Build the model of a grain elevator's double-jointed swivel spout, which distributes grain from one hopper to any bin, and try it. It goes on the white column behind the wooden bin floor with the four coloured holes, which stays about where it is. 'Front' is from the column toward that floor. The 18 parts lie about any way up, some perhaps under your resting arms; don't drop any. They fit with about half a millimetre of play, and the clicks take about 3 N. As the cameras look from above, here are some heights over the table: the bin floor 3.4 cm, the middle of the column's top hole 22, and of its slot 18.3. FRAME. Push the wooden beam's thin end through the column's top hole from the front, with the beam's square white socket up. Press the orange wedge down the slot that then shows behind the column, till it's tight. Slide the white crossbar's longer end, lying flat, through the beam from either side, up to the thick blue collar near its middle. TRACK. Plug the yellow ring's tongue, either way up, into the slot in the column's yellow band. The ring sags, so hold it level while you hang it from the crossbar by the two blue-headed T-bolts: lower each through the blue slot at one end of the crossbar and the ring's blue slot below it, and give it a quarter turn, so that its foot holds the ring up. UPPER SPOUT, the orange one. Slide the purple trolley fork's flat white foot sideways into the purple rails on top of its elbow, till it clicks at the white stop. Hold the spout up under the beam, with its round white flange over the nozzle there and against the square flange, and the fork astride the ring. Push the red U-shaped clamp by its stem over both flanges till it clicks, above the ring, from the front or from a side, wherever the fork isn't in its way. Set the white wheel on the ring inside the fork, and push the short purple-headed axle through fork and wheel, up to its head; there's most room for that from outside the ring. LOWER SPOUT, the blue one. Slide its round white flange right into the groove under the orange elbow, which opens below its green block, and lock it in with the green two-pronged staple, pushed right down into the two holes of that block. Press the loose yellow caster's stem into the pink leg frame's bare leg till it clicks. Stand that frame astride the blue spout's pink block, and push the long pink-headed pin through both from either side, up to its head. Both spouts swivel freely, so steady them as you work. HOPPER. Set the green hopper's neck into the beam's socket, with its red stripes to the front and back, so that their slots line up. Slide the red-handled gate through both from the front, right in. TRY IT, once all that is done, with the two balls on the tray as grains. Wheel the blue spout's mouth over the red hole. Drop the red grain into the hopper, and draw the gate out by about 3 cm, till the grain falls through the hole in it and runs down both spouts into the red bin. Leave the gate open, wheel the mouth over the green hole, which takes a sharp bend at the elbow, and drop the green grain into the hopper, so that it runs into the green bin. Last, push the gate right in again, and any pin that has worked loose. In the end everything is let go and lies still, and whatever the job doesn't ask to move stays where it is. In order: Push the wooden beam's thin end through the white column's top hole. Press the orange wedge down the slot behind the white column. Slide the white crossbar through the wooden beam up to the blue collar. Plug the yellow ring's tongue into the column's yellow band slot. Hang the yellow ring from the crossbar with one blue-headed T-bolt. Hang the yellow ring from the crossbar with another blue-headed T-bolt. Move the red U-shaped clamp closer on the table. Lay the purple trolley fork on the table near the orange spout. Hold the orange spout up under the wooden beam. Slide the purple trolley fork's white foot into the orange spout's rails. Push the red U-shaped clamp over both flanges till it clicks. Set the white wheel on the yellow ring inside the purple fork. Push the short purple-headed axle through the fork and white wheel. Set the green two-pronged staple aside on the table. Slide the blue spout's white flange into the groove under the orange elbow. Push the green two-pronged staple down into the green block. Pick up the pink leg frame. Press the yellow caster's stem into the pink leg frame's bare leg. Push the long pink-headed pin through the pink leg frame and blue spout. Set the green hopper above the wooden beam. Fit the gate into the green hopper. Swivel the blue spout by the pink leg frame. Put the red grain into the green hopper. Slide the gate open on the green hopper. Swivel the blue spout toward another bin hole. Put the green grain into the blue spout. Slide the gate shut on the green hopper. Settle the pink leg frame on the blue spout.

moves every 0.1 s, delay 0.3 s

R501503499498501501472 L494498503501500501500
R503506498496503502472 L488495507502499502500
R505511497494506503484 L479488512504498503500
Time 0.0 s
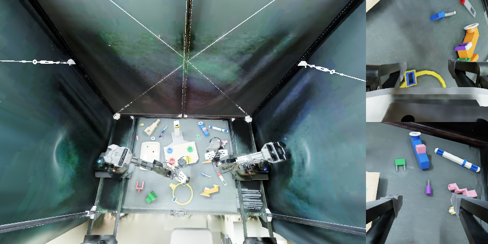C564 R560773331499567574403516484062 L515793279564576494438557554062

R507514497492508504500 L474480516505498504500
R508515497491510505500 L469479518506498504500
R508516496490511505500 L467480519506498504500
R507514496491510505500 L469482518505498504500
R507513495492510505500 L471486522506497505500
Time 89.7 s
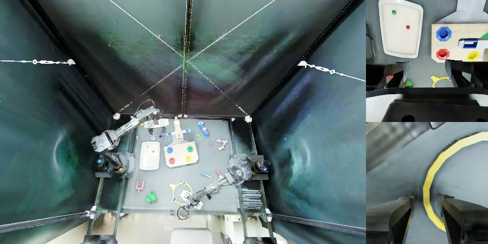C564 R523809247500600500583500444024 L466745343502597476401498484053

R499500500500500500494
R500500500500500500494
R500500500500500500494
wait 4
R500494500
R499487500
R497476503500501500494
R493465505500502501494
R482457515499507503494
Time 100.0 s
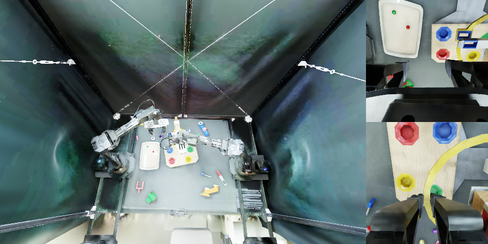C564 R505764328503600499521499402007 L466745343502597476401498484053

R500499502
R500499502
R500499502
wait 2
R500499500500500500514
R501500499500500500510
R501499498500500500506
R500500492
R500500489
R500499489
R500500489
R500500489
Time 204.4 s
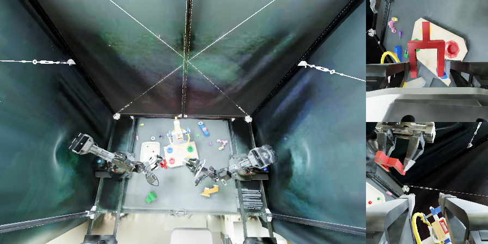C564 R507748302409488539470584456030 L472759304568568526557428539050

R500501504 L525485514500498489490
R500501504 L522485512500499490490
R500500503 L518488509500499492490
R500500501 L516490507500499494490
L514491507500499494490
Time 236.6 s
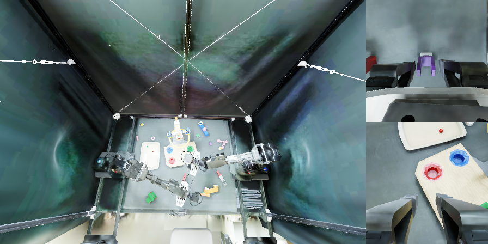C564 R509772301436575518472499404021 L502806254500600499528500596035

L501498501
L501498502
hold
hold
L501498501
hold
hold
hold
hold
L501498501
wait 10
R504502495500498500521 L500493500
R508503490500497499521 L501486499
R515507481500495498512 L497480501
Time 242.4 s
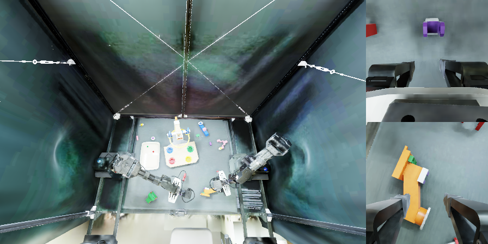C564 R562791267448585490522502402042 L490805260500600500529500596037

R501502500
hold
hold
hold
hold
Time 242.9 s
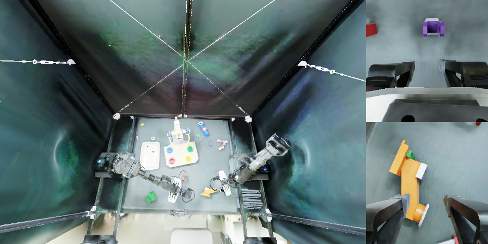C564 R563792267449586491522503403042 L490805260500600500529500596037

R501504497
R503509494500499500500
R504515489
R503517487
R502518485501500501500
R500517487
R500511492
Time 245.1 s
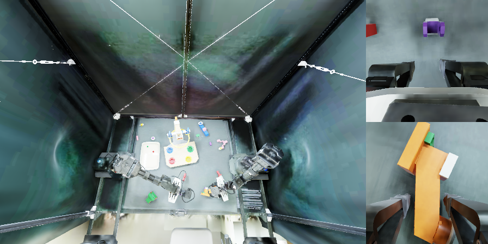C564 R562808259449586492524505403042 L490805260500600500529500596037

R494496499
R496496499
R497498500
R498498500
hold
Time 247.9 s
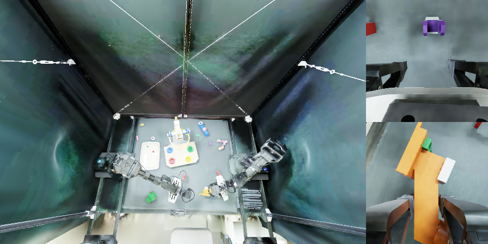C564 R557796260442581489525505403027 L490805260499600500529500596061

R481476498499491512490
R481473498500489514490
R482470498502486515490
R485472500505484515490
R491477503507483513490
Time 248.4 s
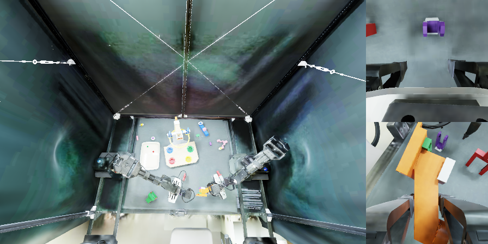C564 R547785260430569480535509407027 L490805260499600500529500596061

R495482506510483511490
R500491511513484508490
R502496513515485506490
R502502517517487504490
R502506518518488502490
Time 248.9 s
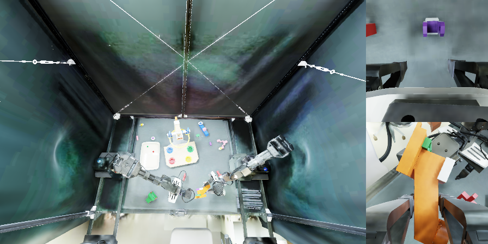C564 R541773261423555467553526419027 L490805260499600500529500596061

R500508519518489501490
R499507520519490501490
R495504520519490501490 L503497499501503500500
R492502518518489502490 L506494497502505499500
R489501515517488502490 L509489495503509498500
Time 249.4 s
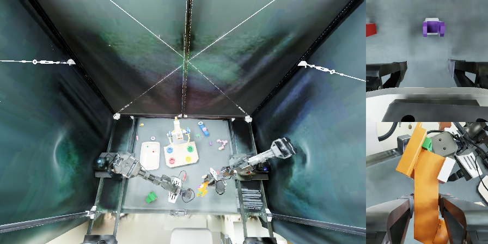C564 R541773269426559467565548441027 L490805260499600500529500596061

R487500513515488502490 L510487491505512498500
R485499510513487503490 L513482487506515498500
R484497509512487503490 L514479485508517497500
R484496508510488504490 L516474485509518497500
R484496507510488504490 L517471484510518496500
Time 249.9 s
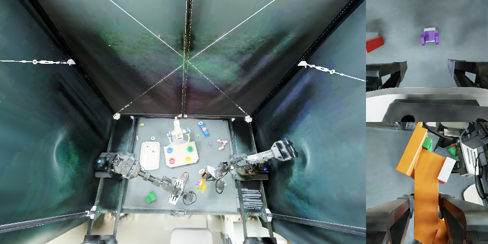C564 R537773277429564470571565473027 L494800258503600503539496592061

R488497504506492503490 L511478488508513497500
R488497504505492503490 L510477489508513497500
R486494504506490505490 L512472489509515496500
R488496505504492504490 L510476490508512497500
R490496504503494503490 L510476491510513496500
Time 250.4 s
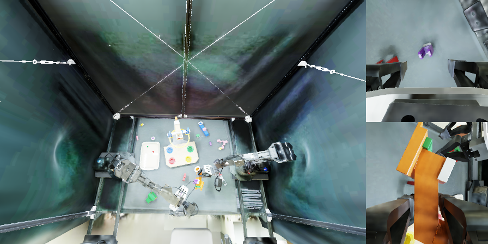C564 R531770282431565468568573500027 L500788253511598513559483579061

R490496503503495503490 L512472493512515495500
R492497501501497502490 L514470498514517494500
R496500500 L515471501515516493500
R497500499 L516476506516516493500
R498501499 L518479510517515493500
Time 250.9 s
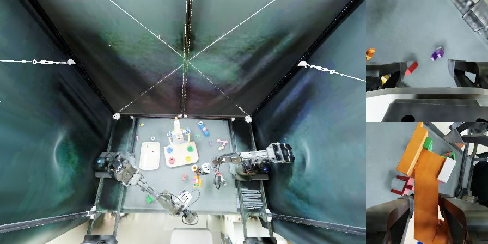C564 R527768284430563465561577516027 L506776250522595523573468560061

R498501498 L519487516517515493500
R498501498 L521491519517515493500
R498501499 L519497521516515495500
L515496520514514496500
L511494518511510496500
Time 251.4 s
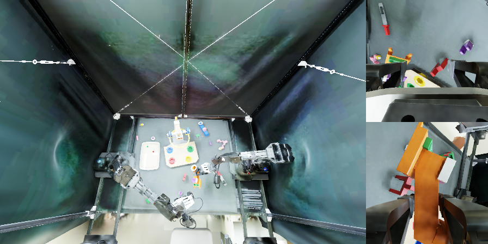C564 R526768284431562464561577516027 L514767254540583538581448527061

L510491519509508496500
L508493517509508497500
L507493516507507498500
L506492513506505498500
L505493512505504498500
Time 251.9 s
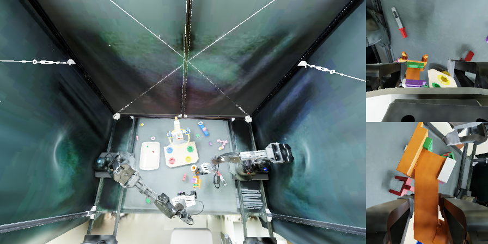C564 R526768284431562464562577515027 L519769260551574544582443503061

L503492510504503498500
L503494511504503498500
L503494510505504499500
L503494511505505499500
L502493511503502499500
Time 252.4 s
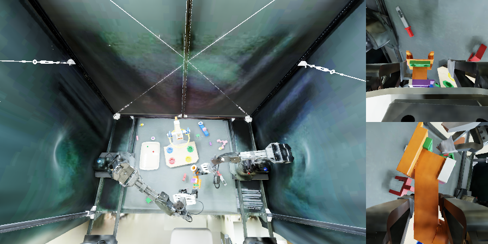C564 R526768284431562464562577515027 L521769263555571545581442493061

L501493509
L500493507
L499493506
L499492506
L499492506
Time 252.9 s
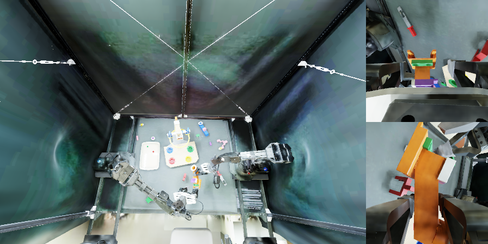C564 R526768284431562464562577515027 L522769264557569545581442487061

L499495505
L500497504
L500499502
hold
hold
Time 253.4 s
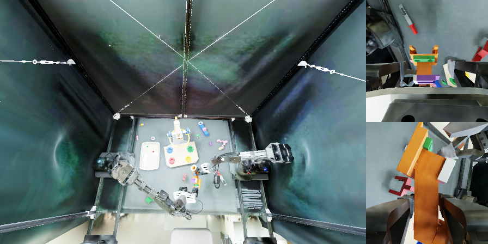C564 R526768284431562464562577515027 L522767265557568545580442487061

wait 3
L507505503501498500500
L512509506501496500500
L513511505501496500500
L511515507
L510516505
L510515504
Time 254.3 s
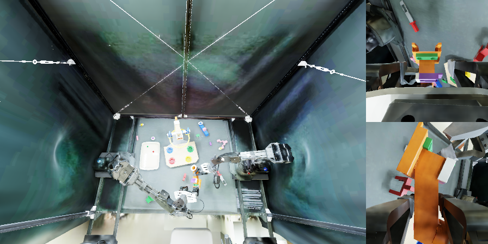C564 R526768284431562464562577515027 L524767267557568547580441488061

L507512502
L507512501
L507511502
L508513503
L508512503
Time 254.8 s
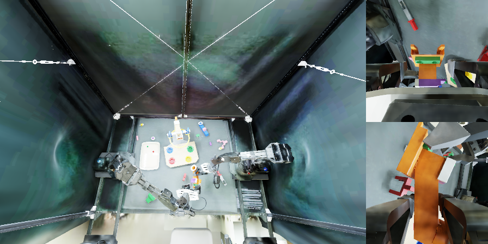C564 R526768284431562464562577515027 L526769269556567549580441489061

L507513502
L505511500
L504510499
L504508500
L503509499
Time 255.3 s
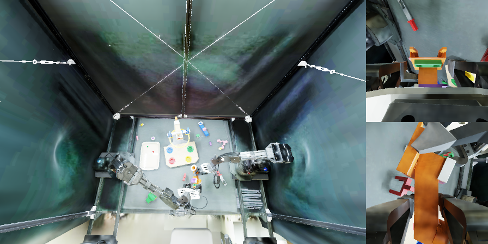C564 R526768284431562464562577515027 L528771271556567549580441489061

L503508499
L503508499
L503505499
L502503500
L500502500
hold
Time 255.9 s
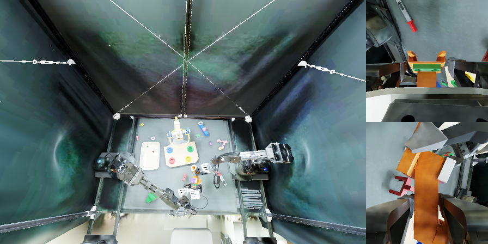C564 R526768284431562464562577515027 L529773271555567549580442489061

hold
hold
L500500499500501500460
L500501500500500500460
L499500500500500500460
L499500500500500500460
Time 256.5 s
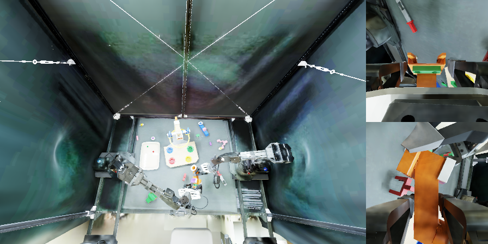C564 R526768284431562464562577515027 L529774271555567549580441489054

L500500499500500500460
L500500500500500500460
hold
hold
hold
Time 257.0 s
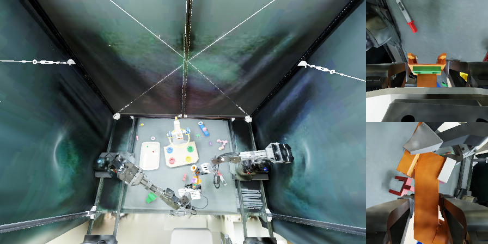C564 R526768284431562464562577515027 L529774271556567549580441489047

hold
hold
hold
hold
hold
R500500500500500500514
R500499500500500500514
R500499500500500500512
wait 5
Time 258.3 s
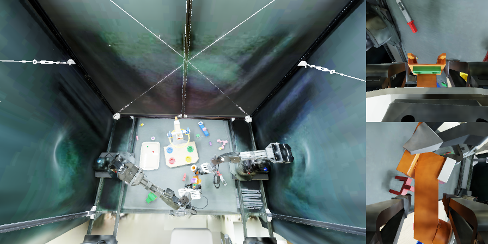C564 R526768284431562464562577515039 L529774270556567549580441490047

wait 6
R505496503
R510490505
R514489508
R515489511
R516491511
R517493510
R512499507
R507504504
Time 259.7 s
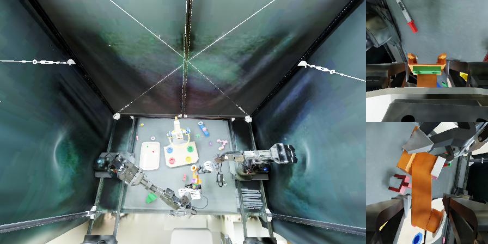C564 R530762286430561463560578515039 L529773271556567549580441489047

R504509502
R504509502
R503508502
R503509502
R502507501
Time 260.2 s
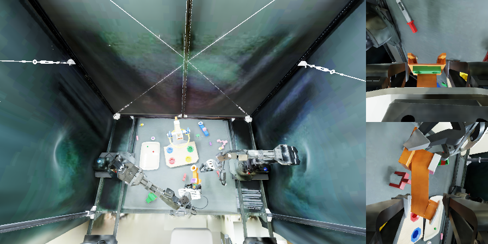C564 R532759288430561463560579516039 L529774271556567549580441490047

R501505501
R500503500
hold
hold
hold
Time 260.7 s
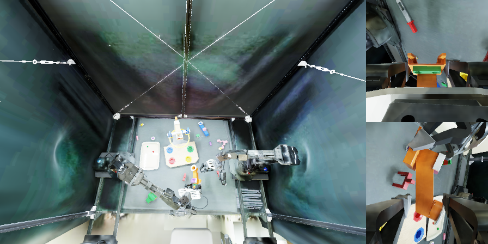C564 R533760288430562464561578515039 L529774270556567549580441490047

L494498497
L488496493
L478492490
L470483483
R498500499499501500500 L465475481499501498490
R496500498497502500500 L462475482
R495499498497503500500 L467478487
R493499497496504500500 L466481490
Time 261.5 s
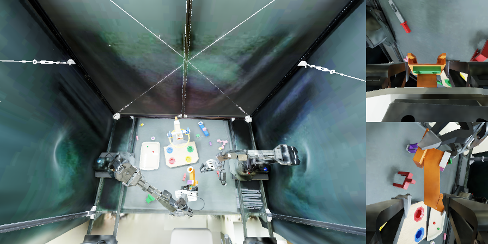C564 R533761288430562464561578515039 L522774267554568549582443489047

R491498495495505500500 L463481493
R490498494494506499500 L459480491
R487497493493507500500 L457481493
R485496493492507500500 L457482495
R483494493492508500500 L457484497
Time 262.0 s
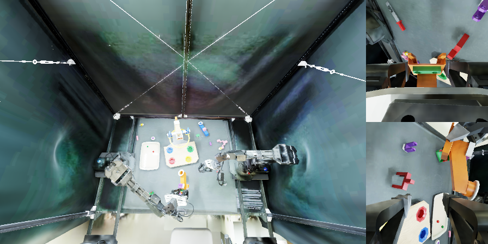C564 R531762288429561465563577506039 L507768262554568549581443489047

R479493491489511500500 L460486499500500499490
R475493489487513501500 L464489501
R474495488486515500500 L477493501
R474495488486515500500 L489495501
R475496487486515500500 L496496502
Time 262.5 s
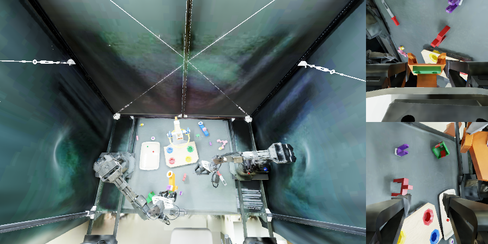C564 R524765285426559469566573482039 L488762260555568549581443488047

R476496487485515500500 L498498502
R477498487486516500500 L498497502
R478498487486516500500 L498497502
R480499486486515500500 L498498502
R480499487486516501500
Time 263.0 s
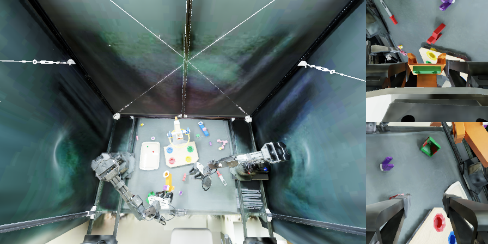C564 R517768280422557475561564454039 L486762259555568549581443488047

R482500487486516501500
R483501486486516501500
R484501485486516502500
R485502486487516502500
R487502485488516502500
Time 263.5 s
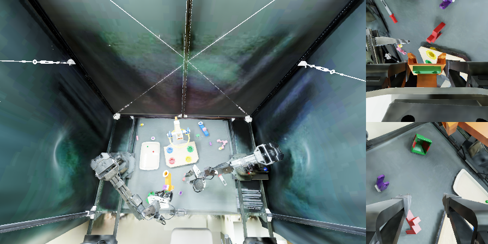C564 R510773275419556485548548426039 L485761260555567549581442489047

R489503485488516502500
R490504485488517503500
R492505486488517503500
R494505485488517504500
R495505486488517504500
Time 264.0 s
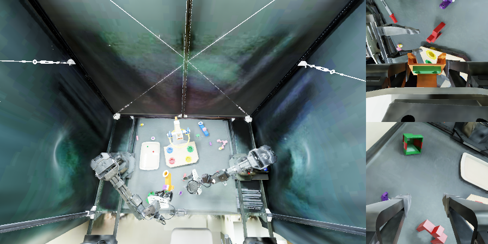C564 R507780269417556496525531408039 L485761260555567549581442489047

R497505485489517505500
R498504486490516505500
R498499488493510504500
R498497490494509505500
R498496491495508505500
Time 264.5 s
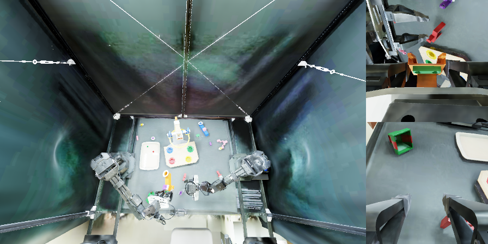C564 R507788264418556511496514401039 L485761260555567549581442489047

R499496491496507505500
R499494490496506505500
R498493492497505504500
R498492492497504504500
R498492492497503505500
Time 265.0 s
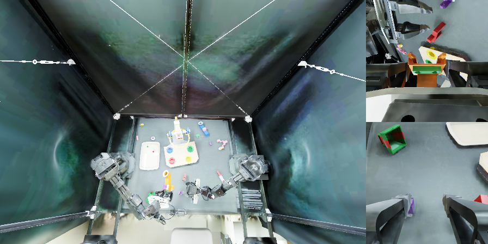C564 R508793262419555520479505402039 L485761260555567549581442489047

R499492491497503505500
R498491491497503505500
R497490492498501504500
R496489493499499503500
R495487494499499503500
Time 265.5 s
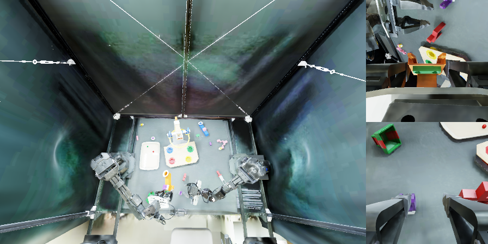C564 R509795261419554525472501404039 L485761260555567549581442489047

R496488495500499503500
R495487494500498503500
R495487494500498503500
R496490495500498503500
R497491496
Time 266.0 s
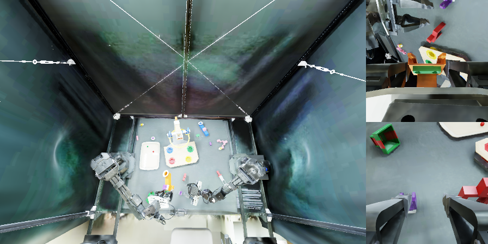C564 R509795260420554526470500405039 L485761260555567549581442489047

R498493498
R499494499
R500497500
hold
hold
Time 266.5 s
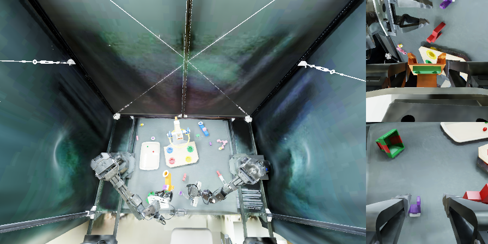C564 R508793259418552524472500404039 L485761260555567549581442489047

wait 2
R501505496
R501510493
R500519489
R500526488
R500525490500500498500
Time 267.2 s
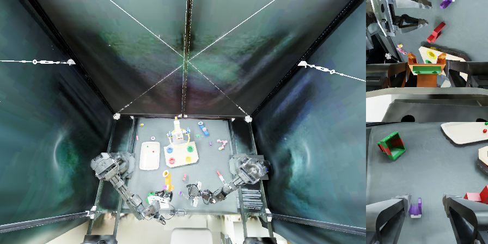C564 R508792258417551524472499404039 L485761260555567549581442489047

R496521495
R493518499
R493517500
R493515502
R494513504
